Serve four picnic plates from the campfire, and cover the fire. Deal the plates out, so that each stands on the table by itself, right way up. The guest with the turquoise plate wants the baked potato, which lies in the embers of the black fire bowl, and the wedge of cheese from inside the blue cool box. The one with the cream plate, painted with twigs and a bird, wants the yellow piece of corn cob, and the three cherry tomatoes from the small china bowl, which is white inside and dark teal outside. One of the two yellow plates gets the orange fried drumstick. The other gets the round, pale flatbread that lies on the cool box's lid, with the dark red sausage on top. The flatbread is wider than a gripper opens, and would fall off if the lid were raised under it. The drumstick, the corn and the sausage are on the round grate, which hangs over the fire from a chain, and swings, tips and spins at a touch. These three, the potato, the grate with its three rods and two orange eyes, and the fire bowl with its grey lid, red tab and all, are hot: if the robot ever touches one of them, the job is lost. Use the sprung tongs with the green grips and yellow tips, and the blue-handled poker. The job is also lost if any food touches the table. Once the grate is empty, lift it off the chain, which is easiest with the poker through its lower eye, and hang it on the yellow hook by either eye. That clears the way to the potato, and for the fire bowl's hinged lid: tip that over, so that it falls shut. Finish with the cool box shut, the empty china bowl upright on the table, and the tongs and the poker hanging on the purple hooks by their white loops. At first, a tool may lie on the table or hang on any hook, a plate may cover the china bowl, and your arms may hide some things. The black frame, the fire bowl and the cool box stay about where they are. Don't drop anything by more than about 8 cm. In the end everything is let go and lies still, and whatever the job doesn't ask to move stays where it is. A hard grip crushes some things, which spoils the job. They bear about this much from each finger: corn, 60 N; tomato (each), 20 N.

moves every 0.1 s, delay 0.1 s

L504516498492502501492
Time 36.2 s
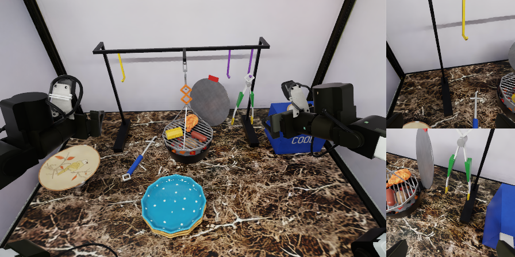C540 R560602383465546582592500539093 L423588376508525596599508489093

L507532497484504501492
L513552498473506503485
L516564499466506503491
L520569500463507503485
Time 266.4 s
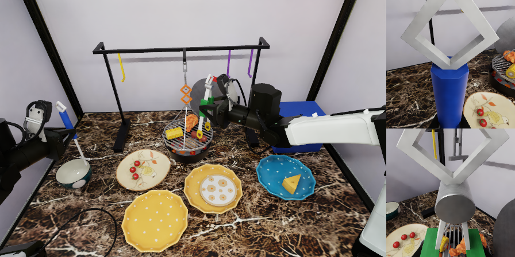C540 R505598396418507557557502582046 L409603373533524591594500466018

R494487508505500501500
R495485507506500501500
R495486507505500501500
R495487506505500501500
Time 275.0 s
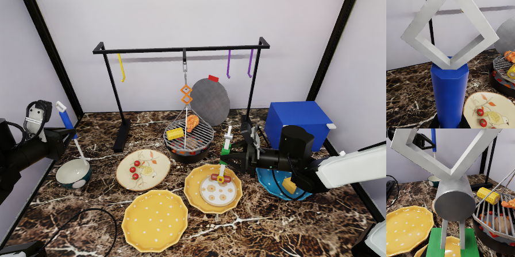C540 R518619360404511527527502596033 L409603373533524591594500466018

R495508498503498501500
R495497498504498502500
R495494498504498502500
R495496498503498502500
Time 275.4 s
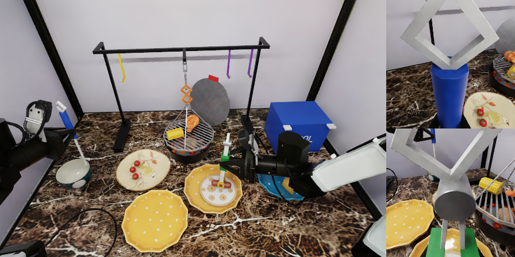C540 R518624360404513527527503596033 L409603373533524591594500466018

R495497498503498501500
R495498498503499501500
R496500499
R498501500
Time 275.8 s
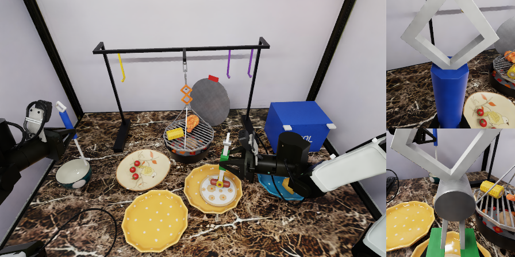C540 R517623360404511526526501597033 L409603373533524591594500466018

hold
R500500502
R500499502
hold
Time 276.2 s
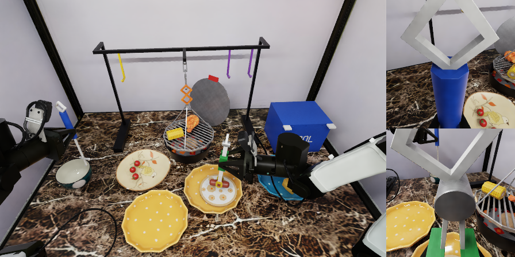C540 R516623359404510525525500597033 L409603373533524591594500466018

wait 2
R500503501
R500506501
R500509501
R500510500
R501509500
R501508499
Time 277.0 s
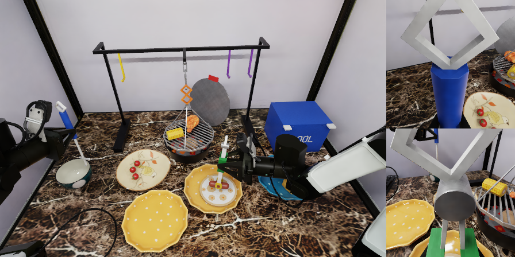C540 R516626360404511525525501597033 L409603373533524591594500466018

R502506498
R502505498
R503504497
R503504497
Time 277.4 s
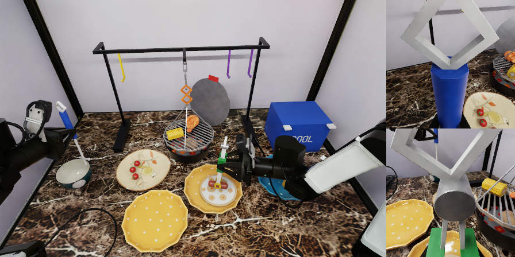C540 R516626360404510525525500597033 L409603373533524591594500466018

R503505497
R503506497
R502504497498500499514
R501500498499500500512
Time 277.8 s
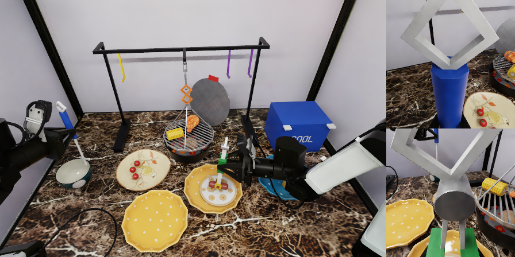C540 R516627360404510525525500597035 L409603373533524591594500466018

R501498499499500500508
hold
R501498500
hold
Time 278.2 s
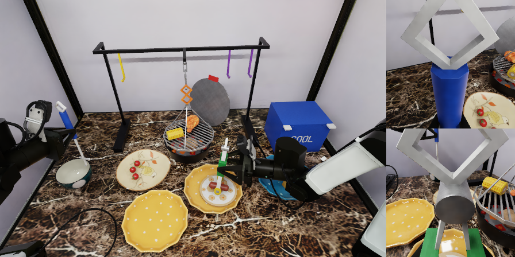C540 R516627360404510525525500597047 L409603373533524591594500466018

R501493500
R501488500
R501482500
R500478501
R499472501
R498466503
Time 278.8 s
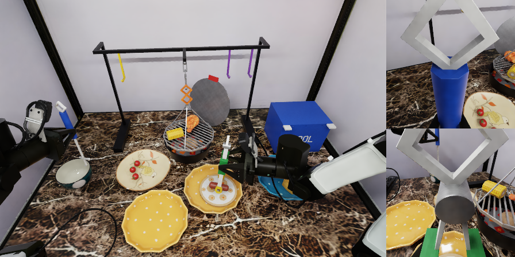C540 R517624359404510525525500597047 L409603373533524591594500466018

R497463504
R497463504
R497476504
R498489503
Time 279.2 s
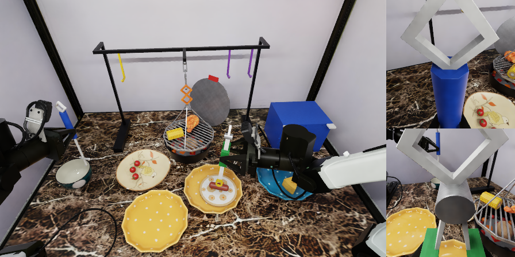C540 R517614359404509525525499597047 L409603373533524591594500466018

R497494504
R497493504
R497490504
R497489504
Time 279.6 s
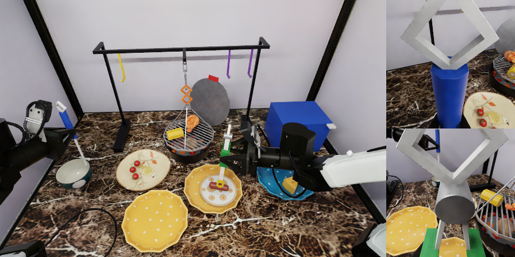C540 R517615359404512525525501597047 L409603373533524591594500466018

R497489504
R499492502
R500495501
R500498500
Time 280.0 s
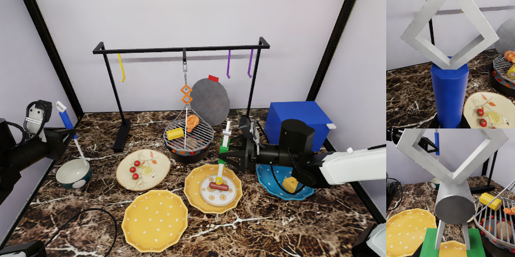C540 R516613360404511525525501597047 L409603373533524591594500466018

hold
hold
hold
R501493507499506499495
R502487515498512498495
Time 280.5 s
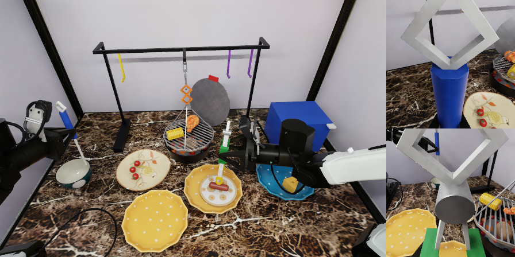C540 R516612360404511525526501597046 L409603373533524591594500466018

R498480525499521499493
R493478531500528501493
R488482534499531501493
R488487536498533500493
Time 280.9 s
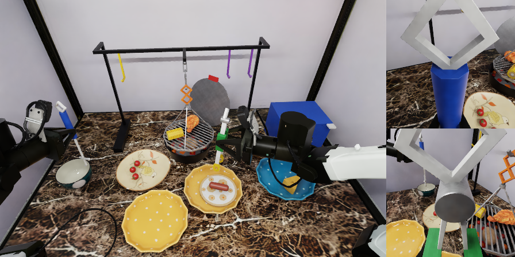C540 R514604365409509540540498591039 L409603373533524591594500466018

R487488540498534499493
R487492542498534499493
R487493542498534498493
R488493540498534498493
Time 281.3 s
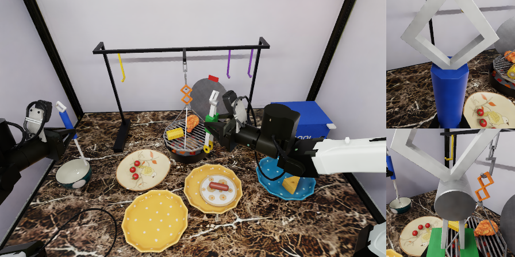C540 R507595373423506563563498577032 L409603373533524591594500466018

R488491537499533499493
R488490534500532500493
R488496530500527502495
R487501526500523503495
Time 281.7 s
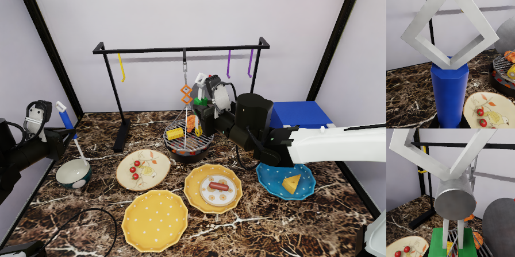C540 R500587382443503582582497558030 L409603373533524591594500466018

R490519519499514500507
R491531513498507498500
R495526508499503499500
R497515505500501502500
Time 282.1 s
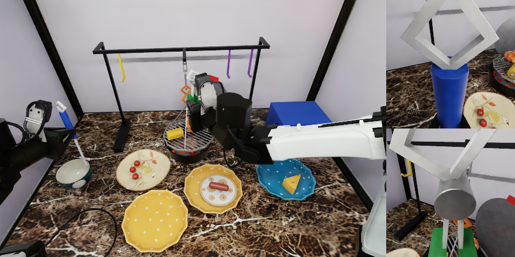C540 R496589387453503588588497547030 L409603373533524591594500466018

R499516504501501503500
R500521504502501503500
R499534504500502501500
R498547504498502497500
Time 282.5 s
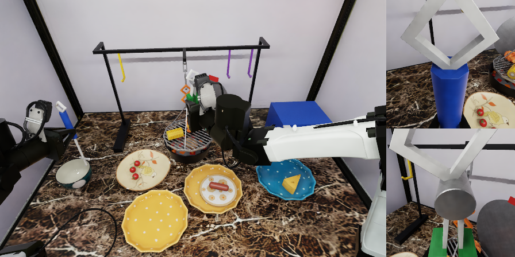C540 R496589387453500589589499547030 L409603373533524591594500466018

R492549504497503493500
R487544502496503491500
R482533500497502491500
R478521499498501493500
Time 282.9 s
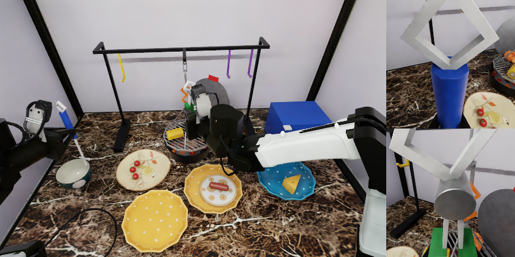C540 R494598388455504589589497545030 L409603373533524591594500466018

R476512501499501494500
R476512503499501494500
R476516506498501493500
R476521507497500491500
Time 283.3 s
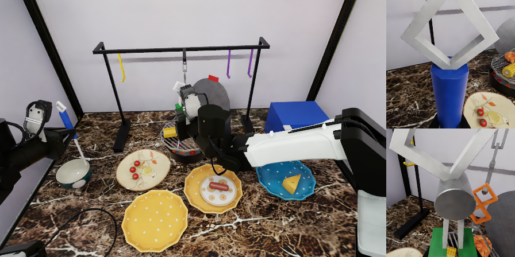C540 R487597388455504589589496545030 L409603373533524591594500466018

R476522508496500491500
R477521508496500491500
R477520509496500492500
R478520509496500492500
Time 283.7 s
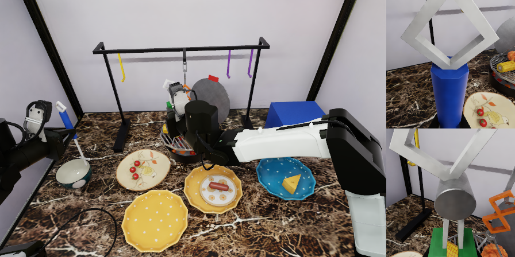C540 R480597391455507589589494546030 L409603373533524591594500466018

R482521510497500493500
R485522509497500493500
R488522509497501494500
R489520511497501494500
